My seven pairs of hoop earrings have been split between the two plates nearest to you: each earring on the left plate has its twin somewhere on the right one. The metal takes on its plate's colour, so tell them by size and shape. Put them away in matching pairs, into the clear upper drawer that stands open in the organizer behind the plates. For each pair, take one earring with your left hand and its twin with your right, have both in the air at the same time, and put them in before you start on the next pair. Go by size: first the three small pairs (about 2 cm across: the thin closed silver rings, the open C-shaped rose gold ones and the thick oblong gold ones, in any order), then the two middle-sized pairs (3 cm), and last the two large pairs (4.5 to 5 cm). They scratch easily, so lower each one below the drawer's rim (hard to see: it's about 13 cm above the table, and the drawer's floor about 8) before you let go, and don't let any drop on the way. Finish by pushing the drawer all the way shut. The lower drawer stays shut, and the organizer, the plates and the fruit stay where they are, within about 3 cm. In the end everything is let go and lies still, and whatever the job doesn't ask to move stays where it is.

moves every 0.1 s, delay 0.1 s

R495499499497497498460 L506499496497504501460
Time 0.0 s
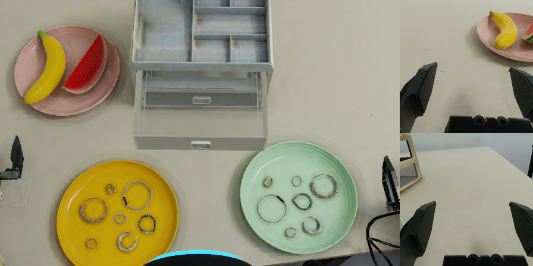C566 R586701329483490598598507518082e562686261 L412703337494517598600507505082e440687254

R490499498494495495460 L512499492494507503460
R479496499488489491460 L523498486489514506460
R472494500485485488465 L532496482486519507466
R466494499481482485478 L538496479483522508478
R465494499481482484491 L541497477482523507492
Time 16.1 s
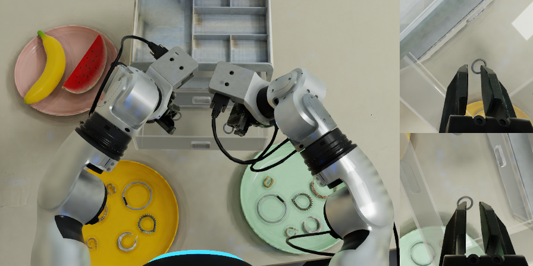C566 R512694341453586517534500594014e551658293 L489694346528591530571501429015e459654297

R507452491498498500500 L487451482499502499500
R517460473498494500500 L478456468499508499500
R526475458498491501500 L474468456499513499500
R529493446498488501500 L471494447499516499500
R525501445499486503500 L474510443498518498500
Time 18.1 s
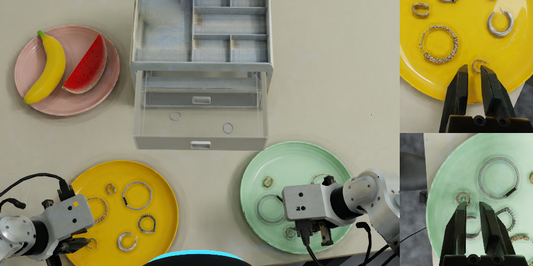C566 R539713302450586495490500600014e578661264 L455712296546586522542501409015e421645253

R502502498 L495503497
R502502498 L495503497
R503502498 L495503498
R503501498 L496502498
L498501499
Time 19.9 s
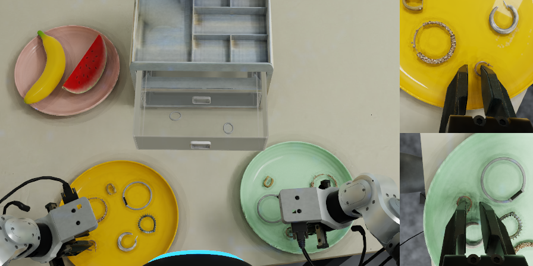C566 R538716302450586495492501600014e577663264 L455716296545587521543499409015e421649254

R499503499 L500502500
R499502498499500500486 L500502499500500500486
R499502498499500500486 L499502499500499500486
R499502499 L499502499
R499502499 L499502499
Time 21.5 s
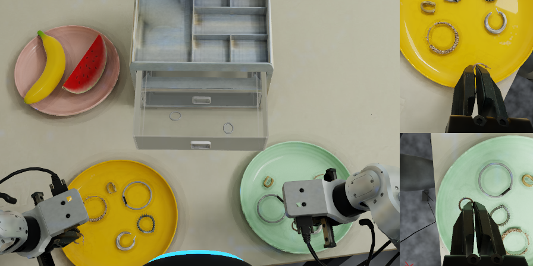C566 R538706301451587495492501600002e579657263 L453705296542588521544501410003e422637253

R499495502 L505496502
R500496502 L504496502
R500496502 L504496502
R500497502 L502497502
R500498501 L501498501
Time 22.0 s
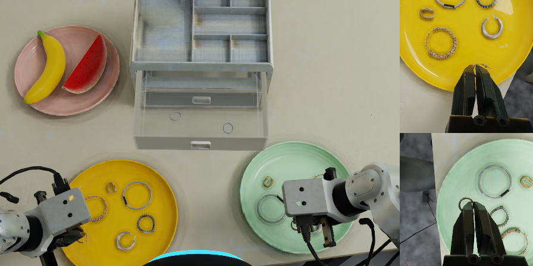C566 R538705302450587495492501600002e579657263 L454704296544587521543500410003e422637253

hold
hold
hold
hold
R498490502500502500498 L502489504
R497481505500504500498 L505478508499499501498
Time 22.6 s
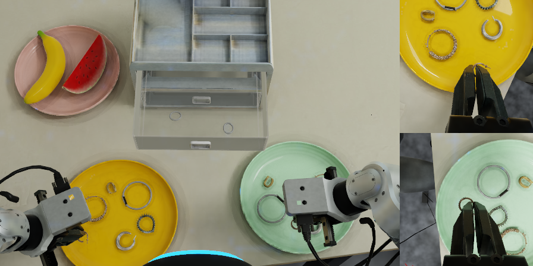C566 R538705302450587495492501600002e579656263 L455704296545587522543501410003e422637253

R490468515500507499498 L515466521498498502498
R484461524499510498498 L523461532498497502498
R478460534498513498498 L527461542497495503498
R477466537496514497498 L522467545495493507498
R479475543496516496498 L522478546493487507498
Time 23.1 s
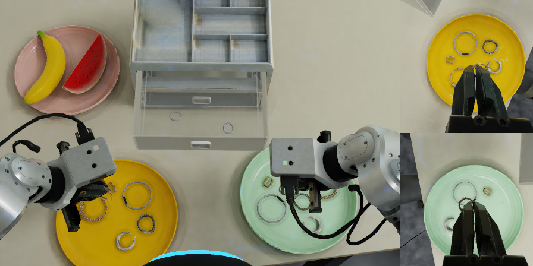C566 R530687313450587503502498600002e574652273 L467685311547585524541503409003e424646266

R481479548496517495498 L521485548492483507498
R480486553496517495498 L524490551493480505498
R480491556497517494498 L525490555496479505498
R484512551498517494498e453489527 L525505554497479505498
R488530544499517494498e457500519 L523517554498479505498
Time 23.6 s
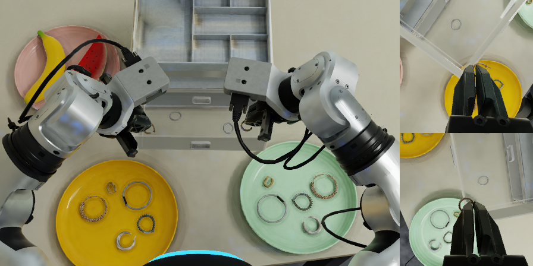C566 R516677334454588509522502597002e557647292 L483677333538589525558498418003e444645292

R495541525500511495498 L512533538499485504498
R498541509501505497498 L501540525502490504498
R502531501502502497498 L497534512503495503498
R496521499 L502523507503499501498
R495511500 L502511506504501501498e500503500
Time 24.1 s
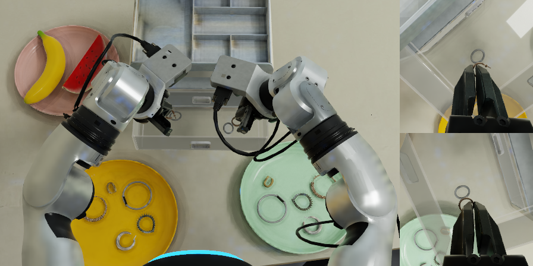C566 R515693341460591512536503593002e549652295 L487692344530592527571497430003e458651298

R496509500 L502507504503501501498e500500500
R495503501 L504503501
R495500501 L504499502
R496499501 L503499501
R497499501 L504498501502502502498
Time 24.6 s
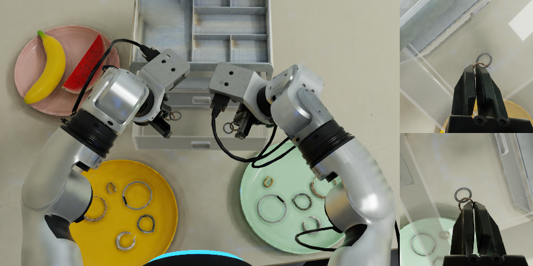C566 R515697341460591513536502593002e549655295 L487697345530591529572498431003e457652297

R497499501 L504497501502502502498
R497499501 L504497500
R498499501 L503498500
R499499501 L502497501
L500498501
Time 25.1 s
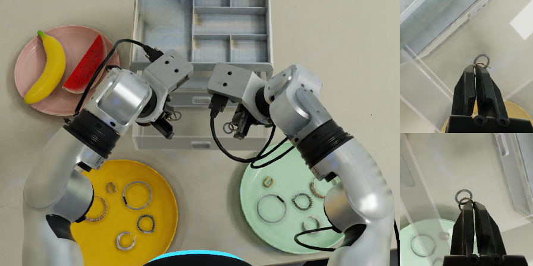C566 R514697341460591513535502594002e549655295 L488697345529591529571500430003e457653297

hold
hold
hold
hold
R500500500500500500514 L500500500500500500514
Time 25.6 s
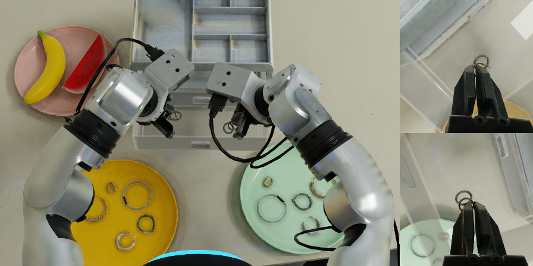C566 R514696341460591514534501594002e549654295 L488696345529591530571500430003e457652297

R500499500500500500512 L500499500500500499512
R500489500500500500508 L499489500500500500508
R500479499 L499479499
R507463492500501502500 L491465491500502500500
R514454484499503503500 L483458482499505499500
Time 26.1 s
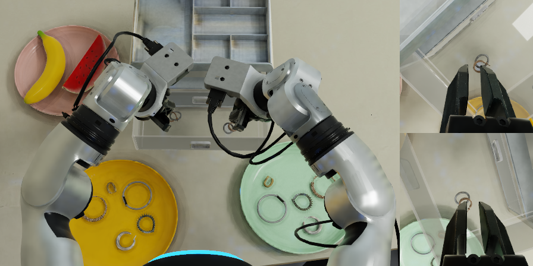C566 R514691341460590516534499594013e550652294 L487691346529591531571501429014e456649297

R523460468500503507515 L473466468500511499515
R528471456501504510515 L469478458499516498515
R533491448503504512508 L465495453500519498508
R527502447505503512500 L468506452499520497500
R516521456506502512500 L473524456500516497500
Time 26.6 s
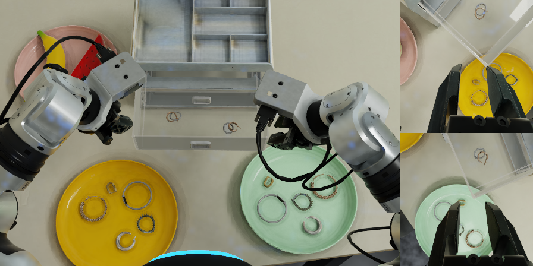C566 R529682325453586519541503591027e568651283 L470680332534590527560502420028e437643287

R506532467509503512500 L476534462501511496500e467508454
R498542488510503512500 L486546474503504495500e478514464
R496545505512505511500 L493551486505499495500
R497540517511504508500 L500550493503497495500
R503539519507505505500 L499539502505495497500
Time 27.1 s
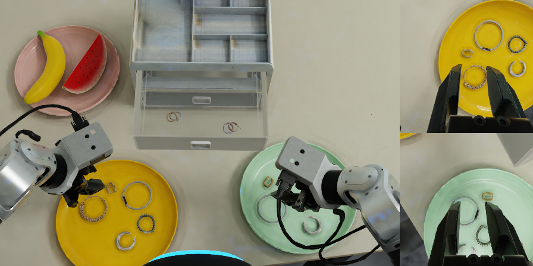C566 R530701315439575527545504589027e576667264 L460700316539589522553498415028e425648270

R504531514504503503500 L499529504503496498500
R505526509502503502500 L497524502502496499500
R505519505 L496517502502497499500
R504515503 L497513501
R504510500 L498507502
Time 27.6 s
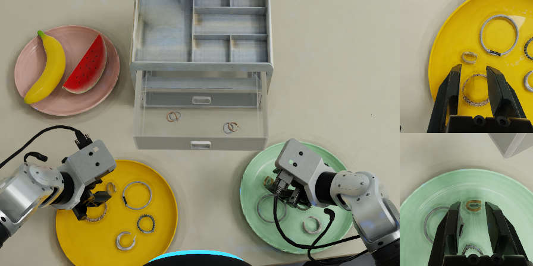C566 R530711321436569535549501587027e572674263 L461711316541587528556499417028e424654268

R503505499 L498504501
R503503498 L497503500
R503503497 L497502499
R502503497 L497503499
R502503497 L498503499
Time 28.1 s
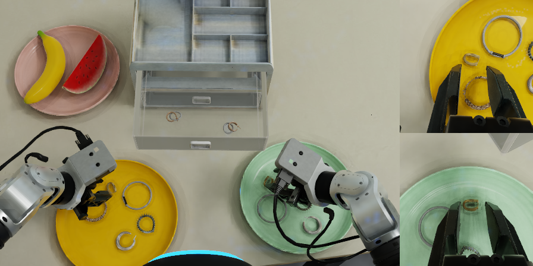C566 R530712322437569535549501587027e572675263 L461712317541587528557500418028e424655269

R502503498 L498501500
R502502498
hold
hold
hold
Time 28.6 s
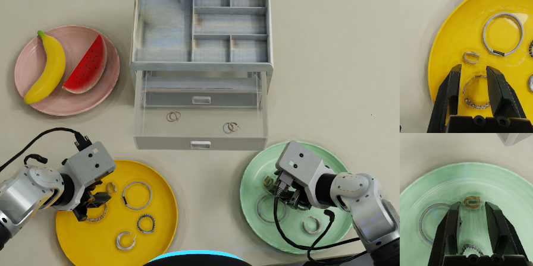C566 R530713321437570535549501587027e572675263 L460713317541587528557499418028e425655268

hold
R498503501 L503503503
R496506502 L506507507
R496509502 L505509507
R497509501 L501509504
R498508501 L499507501
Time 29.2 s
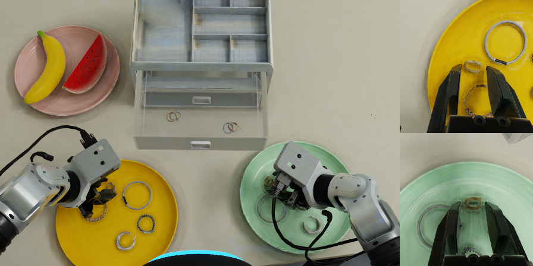C566 R530715321437570535550501587027e571676263 L462715319541586528557499418028e426657270

R498506500 L500506500
R498504500 L501504499
R498502500 L501502499
R498502499500500501483 L501503498499500501483
R497501499500500501483 L501502498499500501483
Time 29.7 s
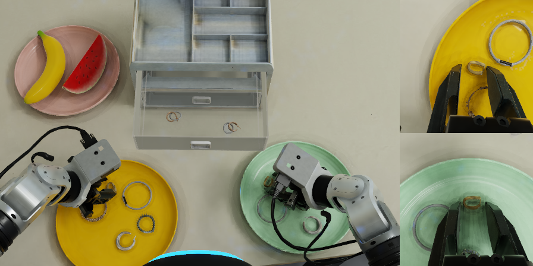C566 R530717322437570535550501587024e571676263 L462716319541586529558500418024e426658270

R497501500500500501491 L501502498498500500491
R498501499499500501493 L501502497498500500493
R499501499499500500493 L500502498499500500493
R500501499499500500492 L500502498499500500493
R500497499 L500498498
R500493499 L500493498
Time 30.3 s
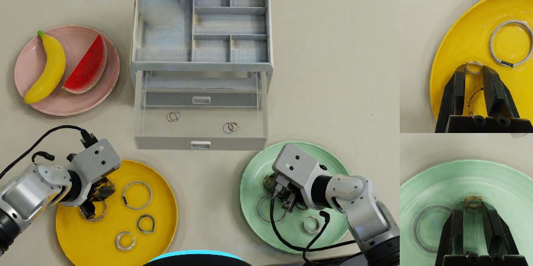C566 R529717322437569535550501587019e571676263 L462716319540587529558501418019e426658271

R500483500 L500484498
R500474501 L500475501
R499466502 L501467504
R499464502 L502463504
R499475501 L502474503
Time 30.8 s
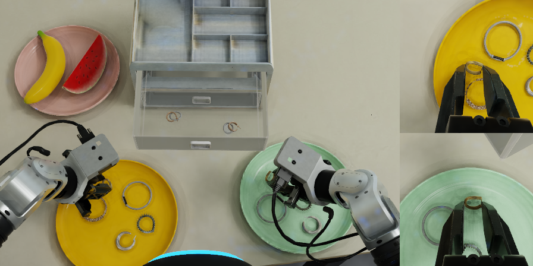C566 R530709321438570535550500587019e572674264 L461709318539588528558500418019e425654270

R499486500 L502486502
R500494500 L501494502
R501496501 L500494503
R501496502 L499495504
R501496502 L500495504
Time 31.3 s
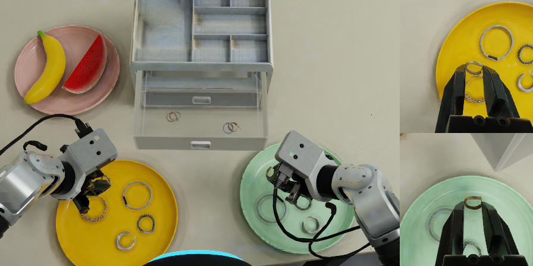C566 R529705321438570535550501587019e573672264 L462705318540588527558499418019e425652270

R501497501 L500496503
R501498501 L500497503
L500498502
hold
hold
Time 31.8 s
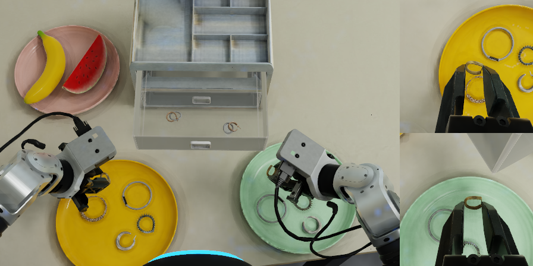C566 R530704322438570535550501587019e573671265 L461704319540587528558500418019e425651270

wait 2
R500489499499500499490 L500489500500501501490
R500479498499500498490 L501478500500502501490
R499462497497499496490 L503461501499505502490
R498451495496498494490 L505450502497506502490
R498443495495498493490 L511447511497506503490
R498444494493499493490 L516451518496506504490
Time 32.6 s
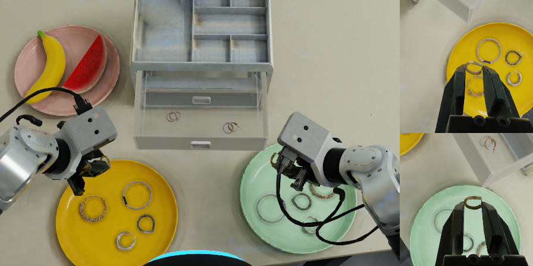C566 R529688322441573534548498588018e574663270 L464687322542587527551502414019e427645274

R490462512492500493490 L525469528494498504490
R482482528490501493490 L527481537495490504490
R475505542490503491490 L530499541495483504490
R476517549492505489490 L529506545497480504490
R479534545493504489490 L526522542497479504490
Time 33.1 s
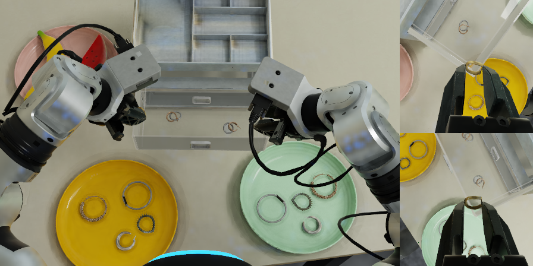C566 R521672329445579527544500590018e566649286 L479674334540589524552499414019e441638290

R486543540495504489490 L520532539498478504490
R494544527498503492490 L510537527499484504490
R500537517501502494490 L502538519501491503490
R503527510502501496490 L496530511502496503490
R501520506502500497490 L499522506502499502490
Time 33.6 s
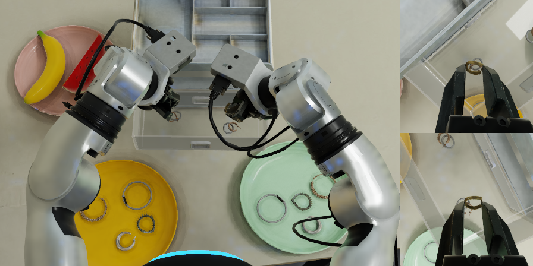C566 R512689343453586520547505588018e550652295 L489689347531591528571497430019e461645298

R501513504503500497490 L500513504502500502490
R500510503503500497490 L500511502502501503490
R498504503502499498490 L500506501502501503490
R499500503 L500503501501501503490
R500499503
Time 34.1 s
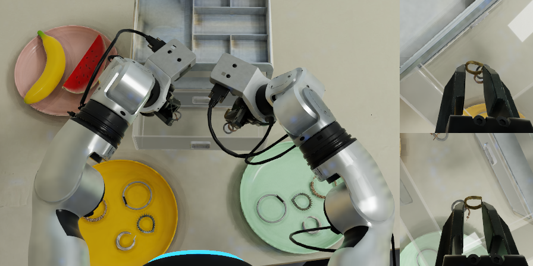C566 R512695343454586521547504588018e549656295 L489695348530591529572498431019e461649298

R499498503502500498490
R500498503502500498490 L500499501501502502490
R500498502502500498490 L500499501502502503490
R500498502
R499498501
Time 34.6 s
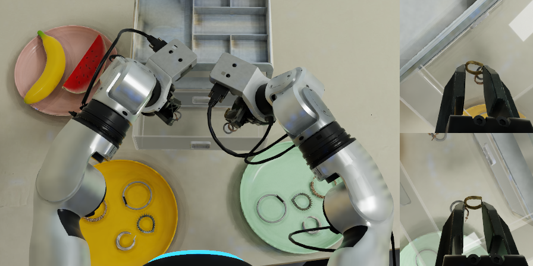C566 R512695344454586521547503588018e549656295 L489695349530591529571499430019e462649298

hold
hold
hold
hold
R500500500500500500514 L500499500500500500514
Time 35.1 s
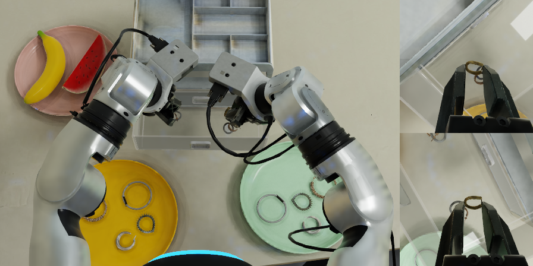C566 R512695344455586522547502588018e549655295 L489695349529591529571500429019e462649298

R500499500500500500508 L500499500500500500508
R501488499 L499487498500500500505
R502477498 L498476497
R513463486 L493462482499502499500
R523457474 L487457468499505498500
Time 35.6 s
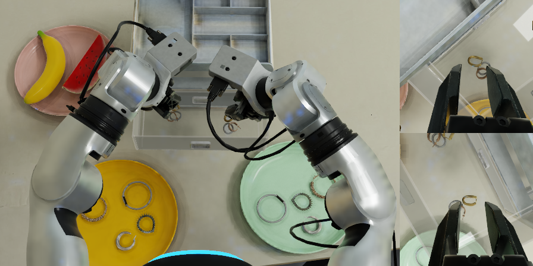C566 R513689344456586524547499588027e551653294 L488689348528591531571502430028e459646298

R533466458498499501492 L483466450499511497492
R535478448498497502492 L484478439499516497492
R539498443498497502500 L483497433500519497495
R538510444499497502500 L482509432500520497500
R535522448500498503500 L484522434500517496500
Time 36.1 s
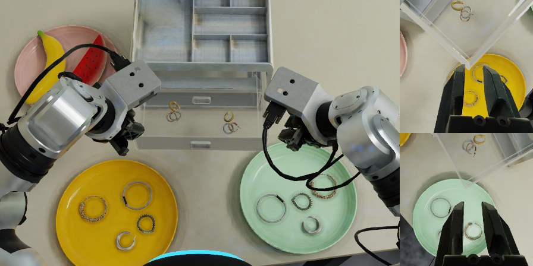C566 R533681326458588523549501587019e570648281 L476679327533591526560501420020e439644287

R532527454502500503500 L486527439502514495500
R525535464504501503500 L489538448503509494500
R520539474506503503500 L490544457505504494500e476500440
R512538487507503503500 L498545473505502494500e487500457
R508536496507504503500 L502542485506501494500
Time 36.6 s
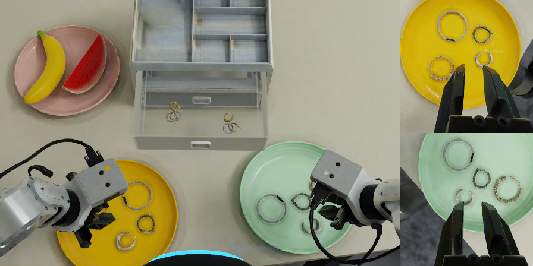C566 R548701305459588521553505585019e581652256 L466698301539590520551497414020e422650264

R505529502505503501500 L503535495505501495500
R507527500502503499500 L500529497503500498500
R506521497 L499519501
R505517496499502499500 L498516499
R504511495498502499500 L497511498
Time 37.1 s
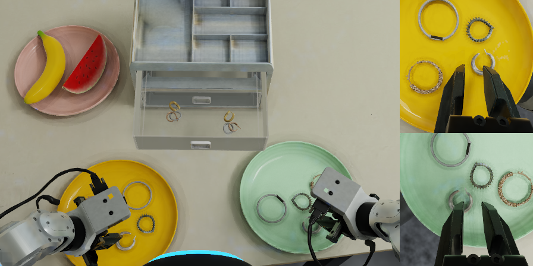C566 R549711306457586529556500583019e581658252 L467711299543587525549501413020e421653258

R503507495 L498506497
R504505495 L498504497
R503504495 L499503496
R503504495 L499503496
R502503497 L499503496
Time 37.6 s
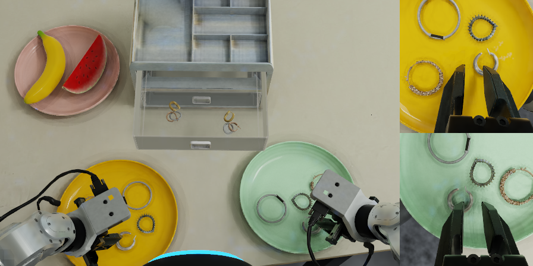C566 R549713305458586529557501582019e581659252 L467712299543587525549501413020e421654258

R502502498 L499502498
R502501499
hold
hold
hold
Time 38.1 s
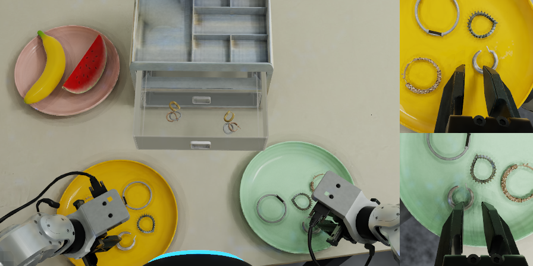C566 R550713305458586528557501582019e581659252 L466713298542587525550500413020e421655258

hold
R498503502 L503503501
R495506503 L506506502
R496509503 L504509501
R498510501 L500510500
R499508501 L499508500
R499505501 L499507499
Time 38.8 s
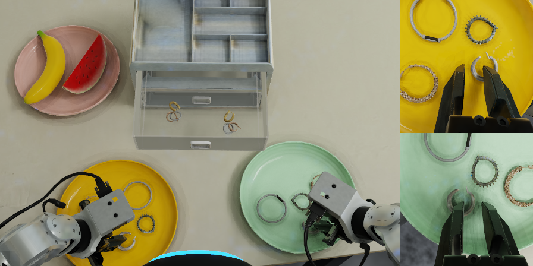C566 R549716305458587527557502582019e580661253 L468715299543587525550500414020e422657259

R499502501 L499504499
R499502501 L500502499
R499502500500500500481 L501501499499500500481
R499502500500500500481 L501501499499500500481
R499501499499500500493 L500501499499500500493
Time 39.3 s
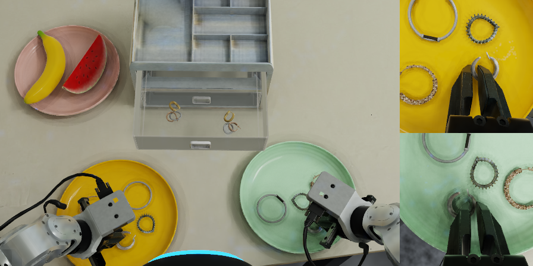C566 R549717306458586528557501582006e580662253 L468716299543587525550500414006e422658259

R499501499499500500495
R499502499499501500495
R500501499500500500495
R500497499 L499497499
R500493499 L499493499
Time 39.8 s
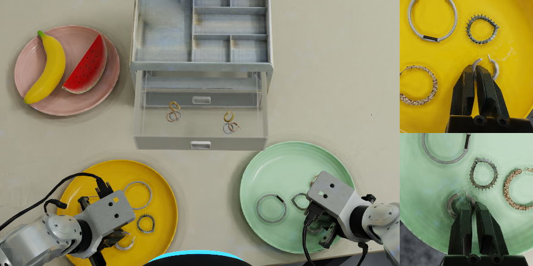C566 R549717306458586528557501582005e580661253 L468716299543587525550500413005e422658259

R500484499 L499484499
R499475500 L502475502
R497467502 L503468502
R496464502 L503465501
R496474501 L503476500
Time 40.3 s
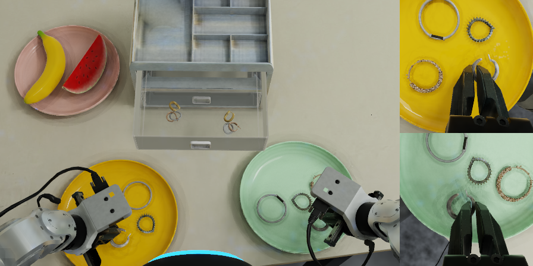C566 R550711306461587528558499582005e581657253 L467710299542588524551500414005e422653259

R496485501 L503488500
R497493501 L503496500
R498495502 L501497501
R498495502 L501497502
R498495502 L501497502
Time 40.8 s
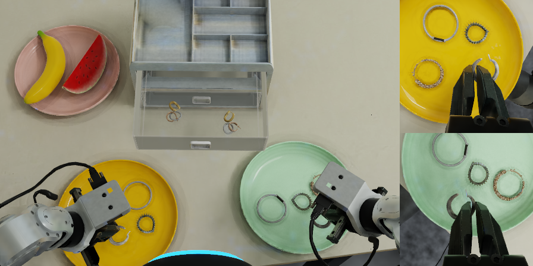C566 R550706305460587528558500582005e581654253 L468705299542587524551500414005e421650259

R498496502 L501498501
R499497501
hold
hold
hold
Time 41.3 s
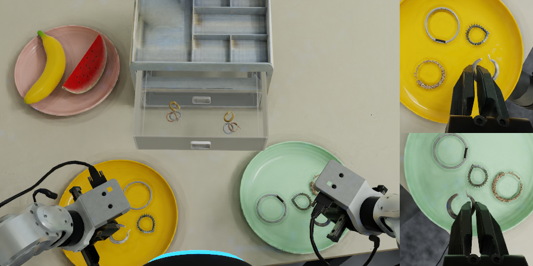C566 R549704306459587529557500582005e581653253 L468704299543587525550500414005e421650259

hold
R499489501500499501495 L501489503
R498477502500498501495 L503478506500501500496
R490460512501496502495 L509463519500503500496
R482449520501495502495 L514456529499504500496
R473454530499494503495 L518457541497503501496
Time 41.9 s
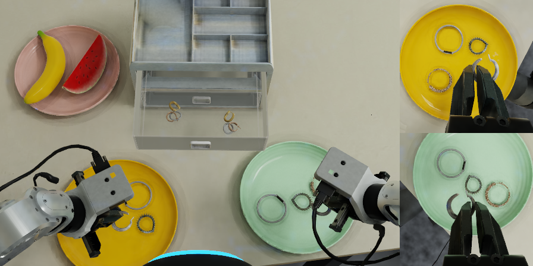C566 R546693310456585530553497585005e580650257 L471694304545586526546503411005e423648264

R470469532495495502495 L516465544495502502496
R469484539495503500495 L516473553496501503496
R472492543494511498495 L515477559497500503496
R470499547496516499495 L518484565498501503496
R470502552498519499495 L517488569499501503496
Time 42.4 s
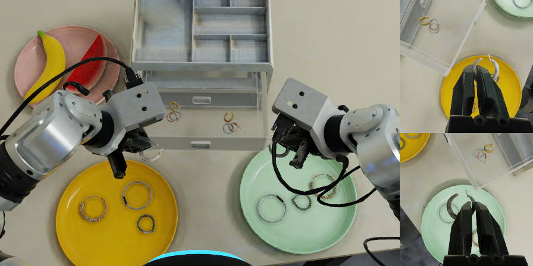C566 R529677324448581527547501588005e572651278 L482678323548586520539500408005e435643285

R470513552500521499495 L513509560500501503496
R471519552501521499495 L508525551501501503496
R479528542502516498495 L500537524502500502496
R487531534503510498495 L494540504503499503496
R495526522504505497495 L494531494503499502496
